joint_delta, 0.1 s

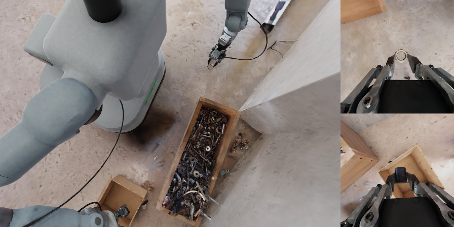R joints 19 -22 -102 98 109 -21 11, 166 -626 193, 25 -12 -96, -57 -82 -4, 34. L joints -21 -31 120 -84 -23 -17 22, 291 328 103, -6 -41 -91, -97 23 -4, 34. Camera 237 -201 1121, -6 14 -99, 92 39 0

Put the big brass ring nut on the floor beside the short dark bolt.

R496639341404587648437485 L581487498610500399466485
